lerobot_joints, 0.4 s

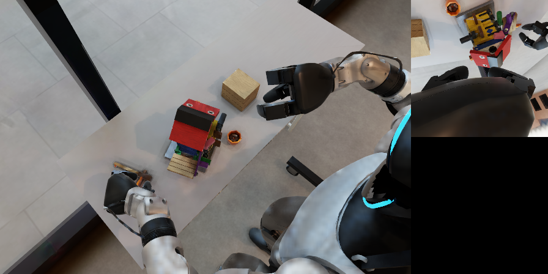R joints -8 -68 -8 -31 -49 -38 -16, 242 -98 253, 59 34 -73, -15 94 31, 29, tips -21 68 129, -21 103 123, -51 43 53. L joints -57 47 -75 28 -46 31 26, 375 175 56, 14 -54 -83, 96 28 -2, 25, tips 20 65 126, 16 93 124, 47 33 51. Camera 134 191 719, 28 -30 -91, -73 -68 0
{"right_j1.pos": -7.6, "right_j2.pos": -67.6, "right_j3.pos": -7.7, "right_j4.pos": -31.1, "right_j5.pos": -49.1, "right_j6.pos": -38.2, "right_j7.pos": -15.6, "right_grip.pos": 29, "right_thumb_x.pos": -20.5, "right_thumb_y.pos": 68.2, "right_thumb_z.pos": 129.5, "right_index_x.pos": -21.4, "right_index_y.pos": 103.4, "right_index_z.pos": 123.4, "right_middle_x.pos": -50.6, "right_middle_y.pos": 42.7, "right_middle_z.pos": 53.3, "left_j1.pos": -56.5, "left_j2.pos": 46.6, "left_j3.pos": -75.0, "left_j4.pos": 28.2, "left_j5.pos": -46.0, "left_j6.pos": 31.1, "left_j7.pos": 26.0, "left_grip.pos": 26, "left_thumb_x.pos": 19.5, "left_thumb_y.pos": 65.1, "left_thumb_z.pos": 126.0, "left_index_x.pos": 15.6, "left_index_y.pos": 92.7, "left_index_z.pos": 124.3, "left_middle_x.pos": 47.2, "left_middle_y.pos": 33.2, "left_middle_z.pos": 50.8}

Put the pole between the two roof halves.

{"right_j1.pos": -10.9, "right_j2.pos": -67.2, "right_j3.pos": -4.5, "right_j4.pos": -33.6, "right_j5.pos": -53.8, "right_j6.pos": -39.3, "right_j7.pos": -16.3, "right_grip.pos": 27, "right_thumb_x.pos": -20.5, "right_thumb_y.pos": 69.0, "right_thumb_z.pos": 129.3, "right_index_x.pos": -21.2, "right_index_y.pos": 102.9, "right_index_z.pos": 123.3, "right_middle_x.pos": -50.6, "right_middle_y.pos": 42.7, "right_middle_z.pos": 53.3, "left_j1.pos": -57.2, "left_j2.pos": 42.0, "left_j3.pos": -77.1, "left_j4.pos": 38.3, "left_j5.pos": -42.7, "left_j6.pos": 32.8, "left_j7.pos": 26.2, "left_grip.pos": 23, "left_thumb_x.pos": 19.5, "left_thumb_y.pos": 65.0, "left_thumb_z.pos": 126.0, "left_index_x.pos": 15.6, "left_index_y.pos": 92.9, "left_index_z.pos": 124.4, "left_middle_x.pos": 47.2, "left_middle_y.pos": 33.2, "left_middle_z.pos": 50.8}
